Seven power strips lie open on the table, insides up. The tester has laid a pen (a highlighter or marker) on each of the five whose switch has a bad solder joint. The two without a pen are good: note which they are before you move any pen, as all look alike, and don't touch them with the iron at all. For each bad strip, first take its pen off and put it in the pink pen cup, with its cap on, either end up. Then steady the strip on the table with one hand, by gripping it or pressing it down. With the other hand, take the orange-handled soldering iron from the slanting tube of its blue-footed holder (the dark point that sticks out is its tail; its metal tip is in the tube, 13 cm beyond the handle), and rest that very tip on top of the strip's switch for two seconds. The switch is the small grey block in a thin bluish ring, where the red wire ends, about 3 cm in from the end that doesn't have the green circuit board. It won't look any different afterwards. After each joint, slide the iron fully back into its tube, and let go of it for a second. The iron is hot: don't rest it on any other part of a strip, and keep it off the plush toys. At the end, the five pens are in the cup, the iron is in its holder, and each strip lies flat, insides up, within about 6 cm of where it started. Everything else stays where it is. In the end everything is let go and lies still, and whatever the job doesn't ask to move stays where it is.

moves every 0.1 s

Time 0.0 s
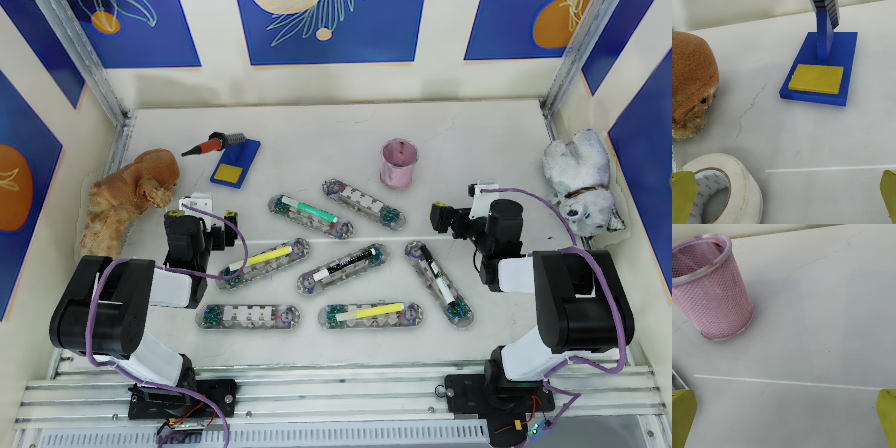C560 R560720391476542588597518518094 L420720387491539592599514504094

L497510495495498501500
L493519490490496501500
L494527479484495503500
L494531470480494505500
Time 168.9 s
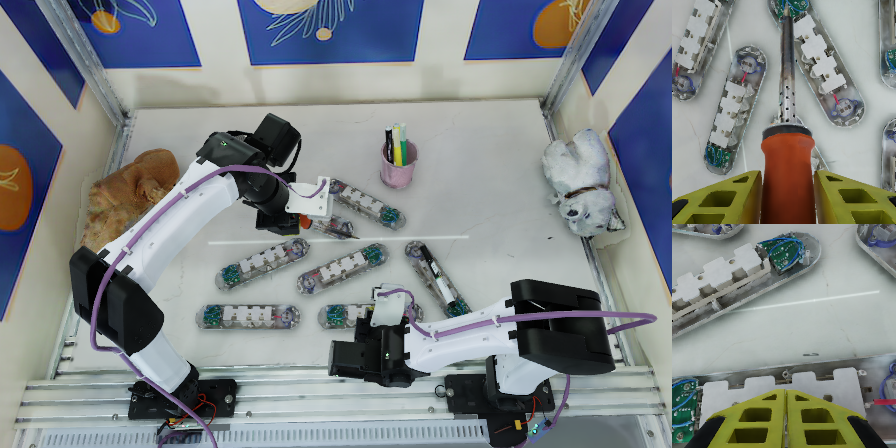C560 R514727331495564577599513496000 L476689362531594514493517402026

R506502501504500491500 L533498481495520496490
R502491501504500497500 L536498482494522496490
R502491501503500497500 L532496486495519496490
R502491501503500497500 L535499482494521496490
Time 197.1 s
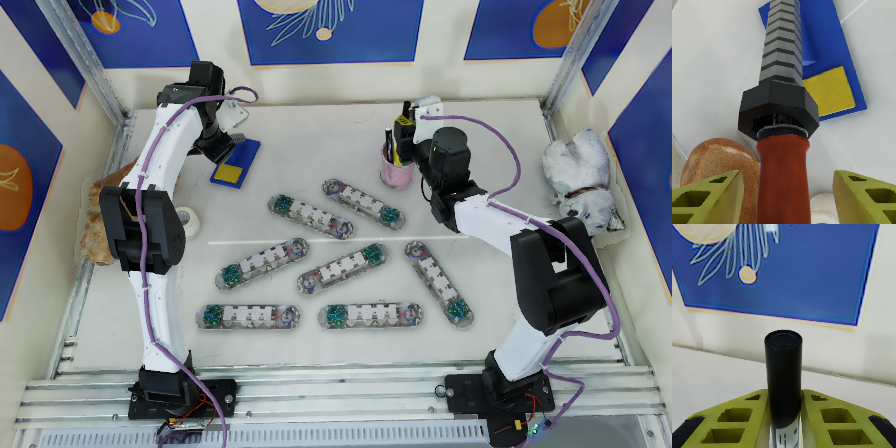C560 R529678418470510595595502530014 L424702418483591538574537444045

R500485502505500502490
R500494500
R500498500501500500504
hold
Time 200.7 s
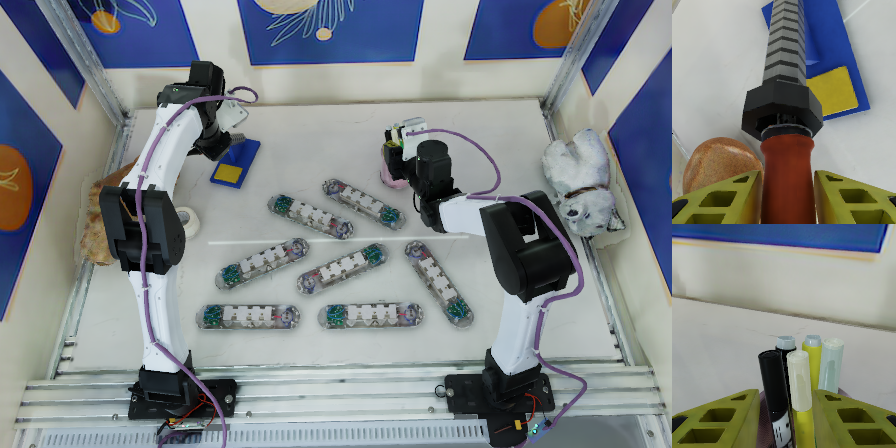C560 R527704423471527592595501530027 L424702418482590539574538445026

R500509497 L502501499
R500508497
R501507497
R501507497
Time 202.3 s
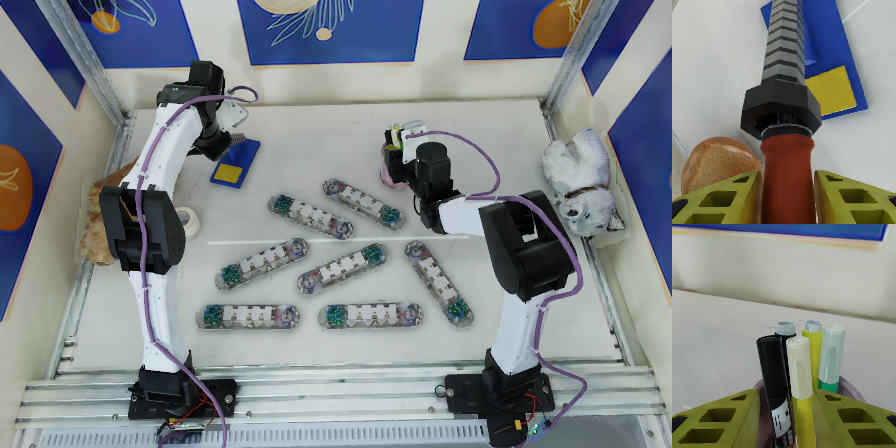C560 R528707422471530591595501530027 L424702418483591538574538445026

R500482499504500502500
R502468493507500503500
R504455488510500504500
R504451487510500504500
R504453478507498504500 L498495492
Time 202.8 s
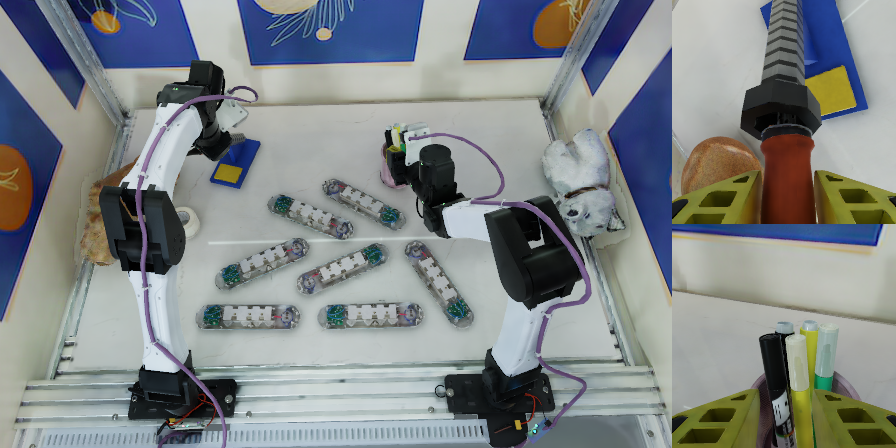C560 R529703419471528592595501530027 L424702418483591538574538445026

R505465467502496504500 L496489485501500500490
R506481456495495503500 L494484478
R502486467496495503500 L494484478
R500492468493494504500 L492475468501500500490
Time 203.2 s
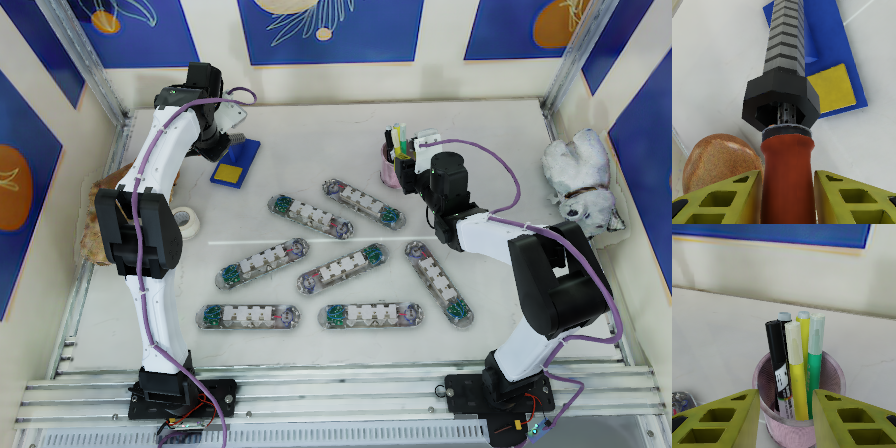C560 R532699409470531590595502531027 L423700416483590540575538446026

R501499465490492504500 L489470460502499500490
R503504455486491504500 L488465452
R501498464490492504500 L490470460
R502500465490493505500 L490472461502499500490
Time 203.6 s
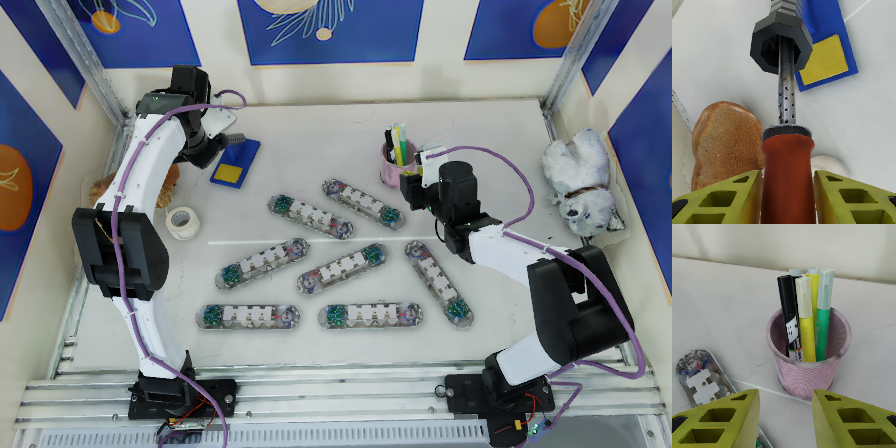C560 R534702399466541585594506535027 L421692406483589542576539447026

R502506462488492504500 L490475460503499500490
R505511456485492504500 L488472455505499500490
R502504465489493504500 L491474463504499500490
R501504464488492505500 L492477461504497500490
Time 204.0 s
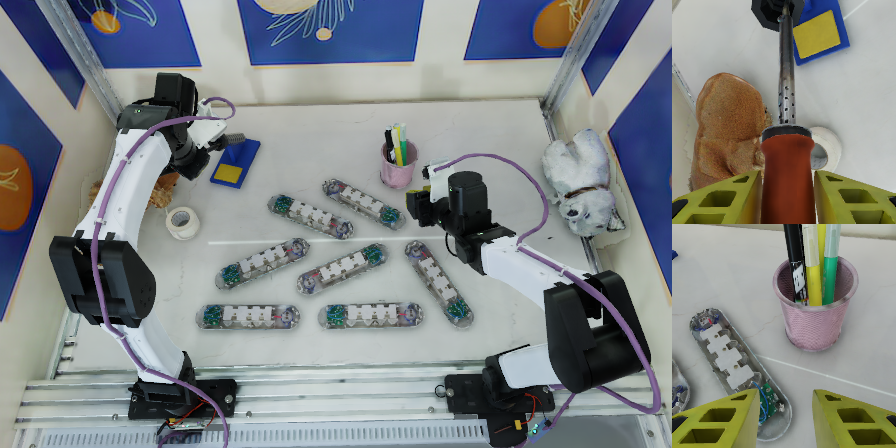C560 R536707389463551577592511537027 L419686395483588543577540450026

R501507460487491505500 L492481460504495499490
R504510453484491505500 L490482453503493498490
R501505461488492505500 L492482462504494499490
R500506460488491504500 L506483469504495498490
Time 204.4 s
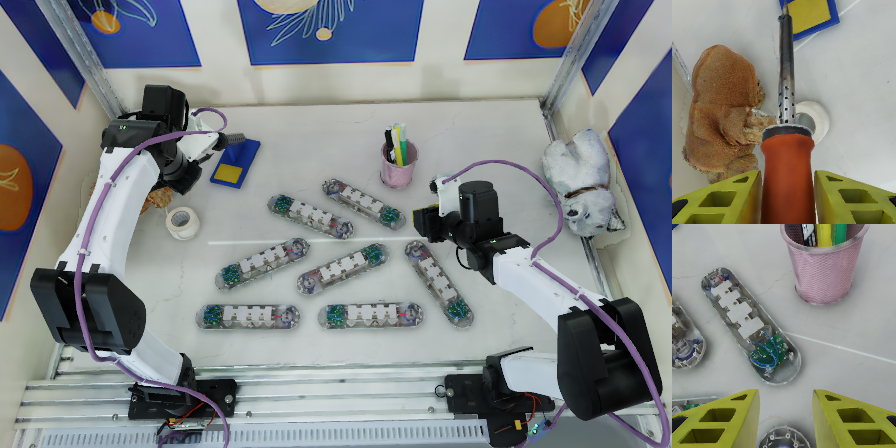C560 R539710379459560568591518539027 L417682384482588543579539453026

R501509456486491504500 L520487474503496497490
R503512451484490504500 L531490473502497496490
R503510452486490504500 L537491473502498496490
R503509454487490504500 L535490474502498496490
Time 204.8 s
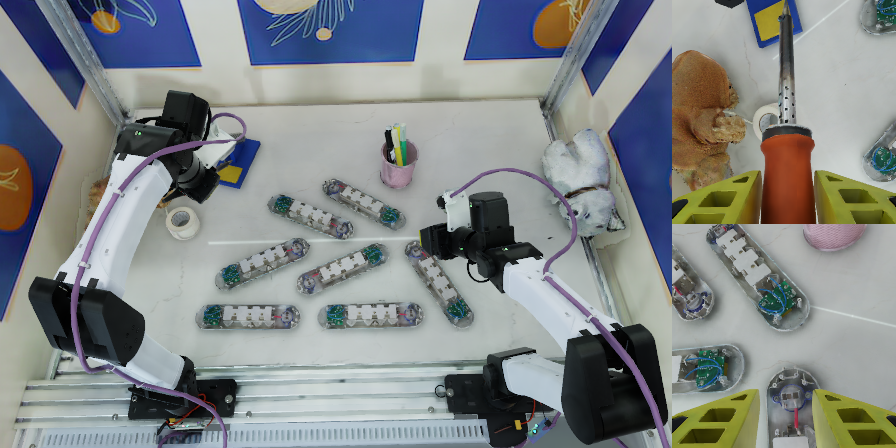C560 R542715368456569557589524539027 L430681378488590542580534451026

R503509455487490504500 L533491476502497496490
R500504465491492504500 L520491482503496498490
R499506473492493504473 L521490484504496497490
R498508480492495503473 L524489485504497497490
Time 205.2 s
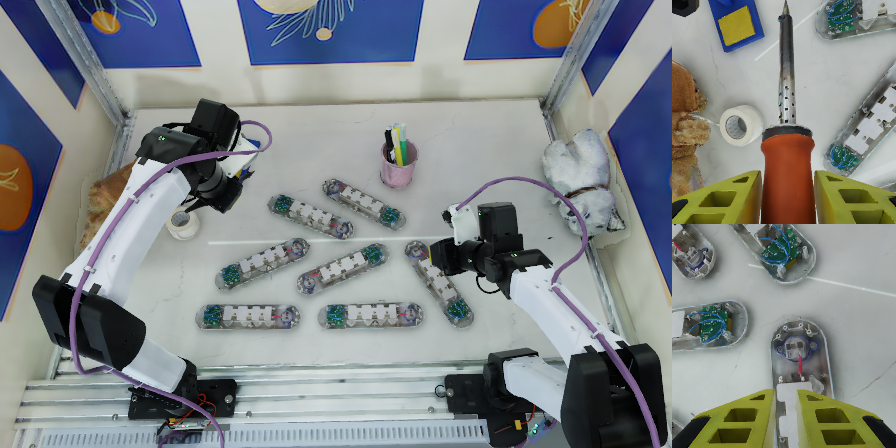C560 R544718360454574550588528539010 L439682373492592539581529449026

R500510483492497503489 L533488484504498497490
R499508486494497503500 L524487488505498497490
R497514486491496503500 L523488491505497497490
R495519487489496503500 L525492491504497497490
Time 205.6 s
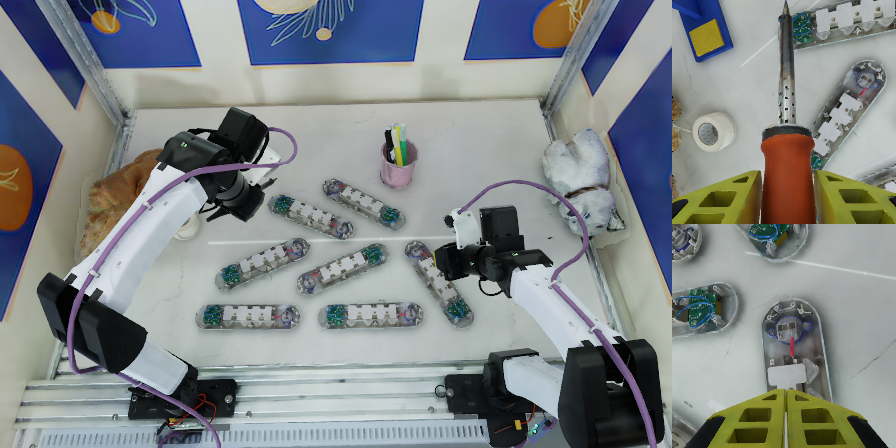C560 R546722358456578544588531535000 L451681368497592538581525447026

R495523486487496503500 L533493489503498497490
R495515488490496504500 L527494493503498497490
R494505491495496504500 L526496493503498497490
R493499492498496505500 L527497492503498497490
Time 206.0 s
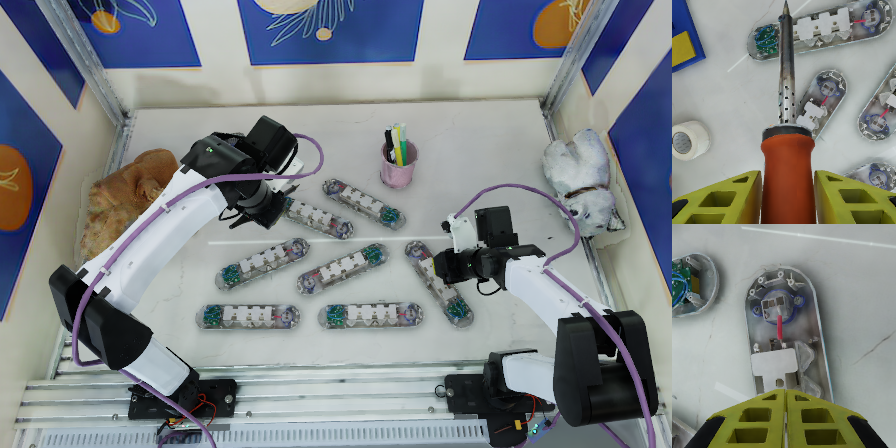C560 R547728356456582536589533532000 L461681364500593537580522445026

R493496493499496505500 L535496490502499496490
R493496493499496505500 L528496494503499497490
R493496493499496504500 L527497494502498496490
R493496493499497504500 L529498492502499496490
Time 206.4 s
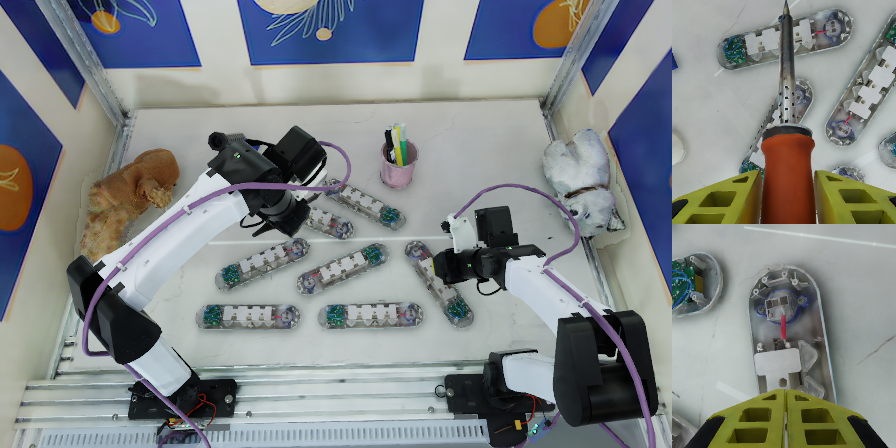C560 R546728356455582536588534533000 L473683360504594535580518442026

R494497494499497504500 L538497489502500495490
R496497495500498503500 L530497492502500495490
R497497497 L530498492502499495490
R499498498 L532499491501499494490
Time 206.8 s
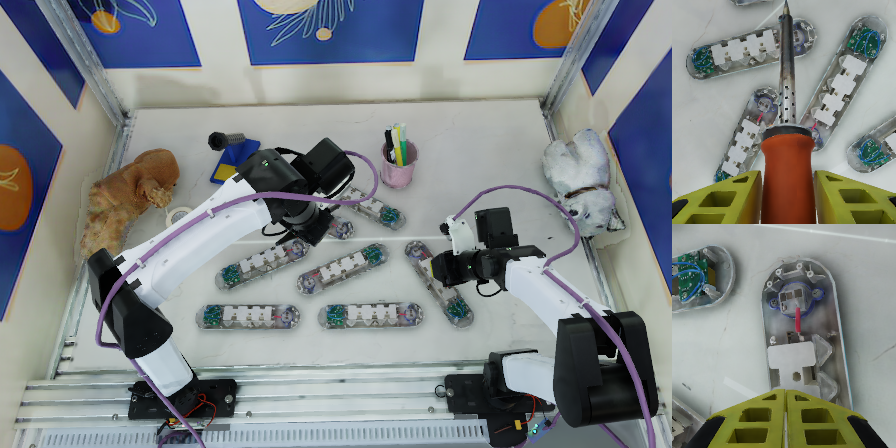C560 R545728354452581534586537534000 L483684356507594533579515440026

R500498500 L541499489501500493490
L534499491501501494490
L534500492501500494490
L536499492501500493490
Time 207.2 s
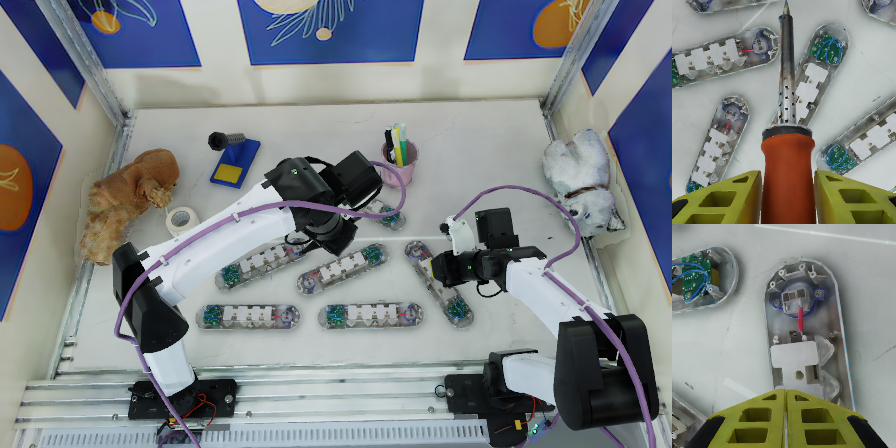C560 R545728354451581534586537535000 L494686352510595530578512438026

L543500490501501492490
L535499492501501493490
R501502501499500499500 L536500492501501493490
R501505500498500499500 L539500493502501492490
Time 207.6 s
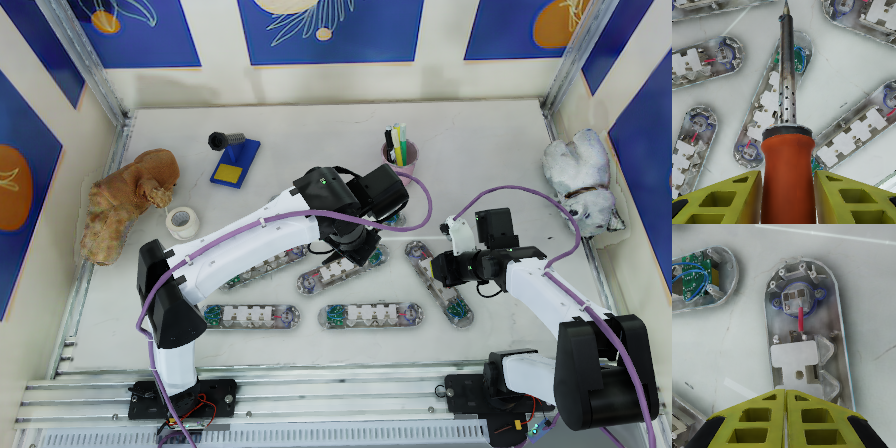C560 R545728354451581534586537535000 L504689347513595528576508436026

R501507499497500499500 L546502489502502492490
R501507499497500499500 L536501492502501492490
R501510498495500499500 L531507496501501495490
R501511498494500499500 L525509500501500497490
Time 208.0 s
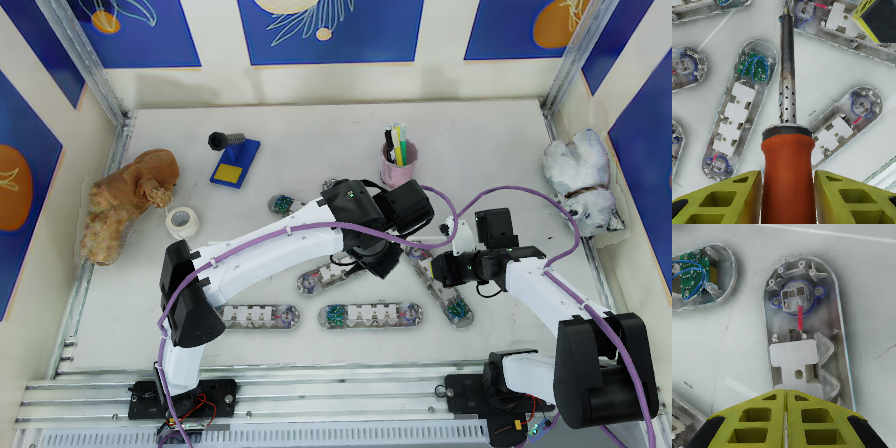C560 R545728354452581533586538534000 L513693344515596525574506433026

R501512497494500499500 L525512501501501498490
R501509498495500499500 L521511499
R502507499496500499500 L516509500502501498490
R503507498496500498500 L513505503502500497490
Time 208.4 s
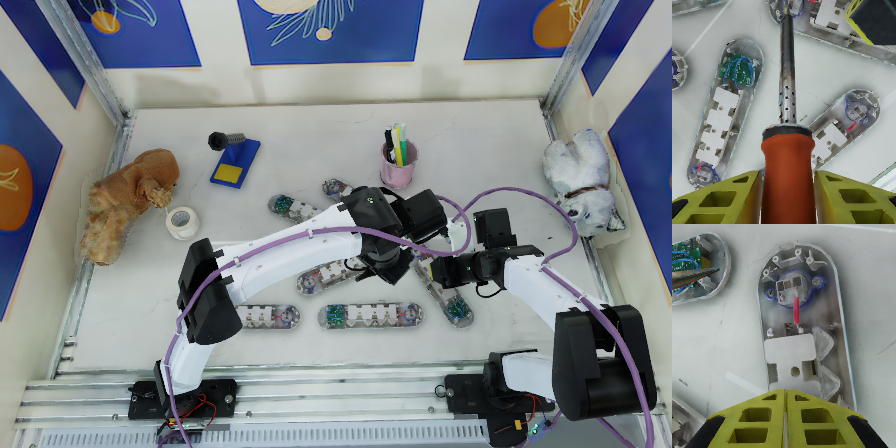C560 R545730353452582531586538533000 L517698342512597523573507432026

R503507498496500498500 L512505504502500498490
R504507498496500497500 L511505504
R504508497496501497500 L511505504502500498490
R505508497495501496500 L510503503502500498490
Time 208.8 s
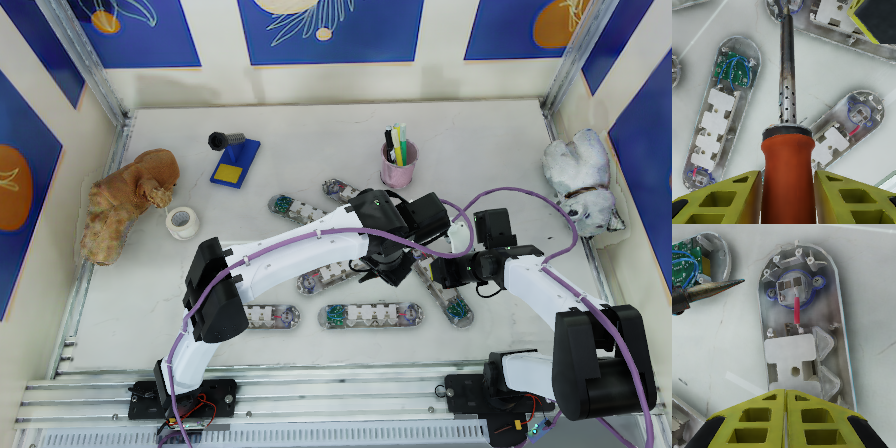C560 R545730353452582531586538534000 L518702343510597522573508432026

R506509497495501496500 L510504503
R506509496495501496500 L509503503502500498490
R506509497495501496500 L509500503503500497490
R506509497495501496500 L508499503503500497490
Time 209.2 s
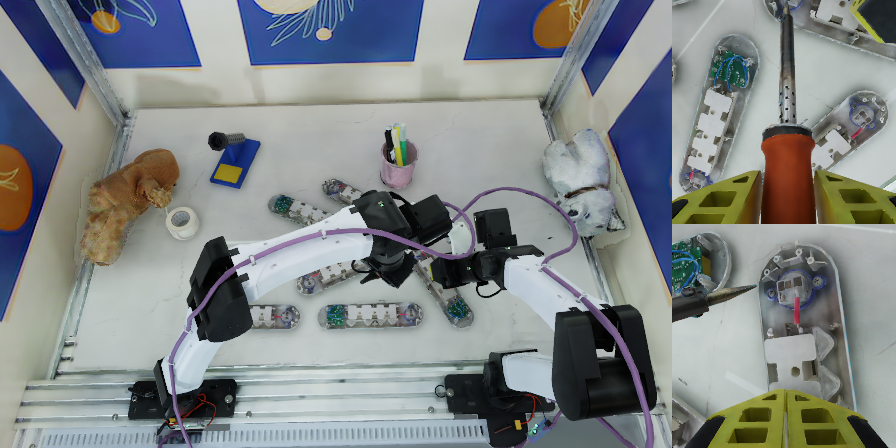C560 R545730353452582531586538534000 L518703343509597521573508432026

R506508497495501496500 L508497503503500497490
R506508498496501496500 L508497503503500497490
R506508498496501496500 L508497503503500497490
R506508498496501496500 L508496502503500497490
R506508498496501496500 L507496503503500497490
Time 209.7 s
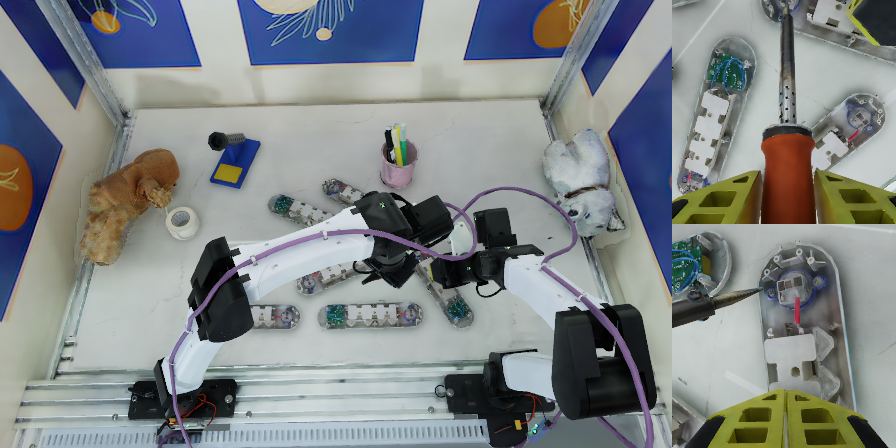C560 R545730353452582530586538534000 L519704343510597521573508432026

R506508498496501496500 L505497503502499497490
R506508498496501496500 L502497504
R506508498496502496500 L500498503
R506508498496502496500 L498498502
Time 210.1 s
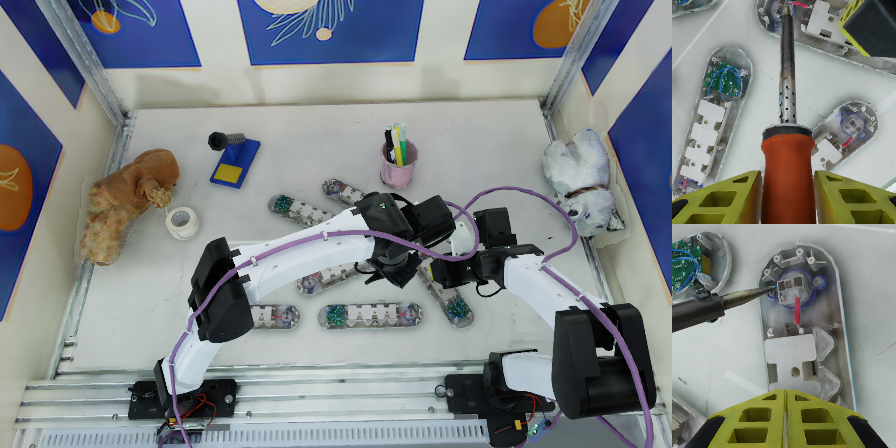C560 R545730353452582530586538534000 L521703343512597523573507432026

R506508498496502496500 L498499502
R506508498496502496500 L498499501
R506508498496502496500 L497499501
R506508498496502496500 L497499501
R506508498496502496500 L498499501
R506508498496502496500 L498499500
R506508498496502496500 L498499500
R506508498496502496500
R506508498496502496500
R506508498496502496500
R506508498496502496500
R506508498496502496500
R506508498496502496500
R506508498496502496500
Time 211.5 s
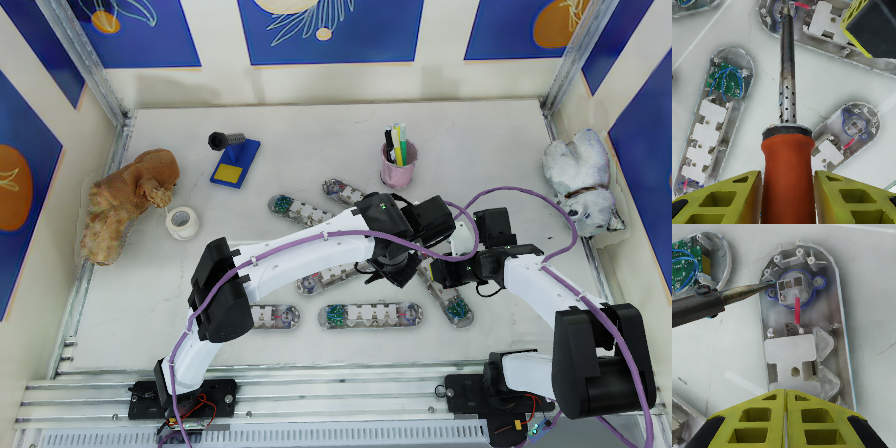C560 R545730353452582530586538534000 L520703343512597523573507432026

R506508498496502496500
R506508498496502496500
R506508498496502496500 L500498500
R506508498496502496500 L500500500
R506508498496502496500 L500501500500501501490
R506508498496502496500 L501503501
R506508498496502496500 L502505501
R506508498496502496500 L502505501
R506508498496502496500 L502505501
R506508498496502496500 L502504501
R506508498496502496500 L502504501
R506508498496502496500 L502504501
R506508498496502496500 L502504501
R506508498496502496500 L502504501
R506508498496502496500 L501504501
R506508498496502496500 L501504501
R506508498496502496500 L501504500
R506508498496502496500 L501504500
R506508498496502496500 L501504500
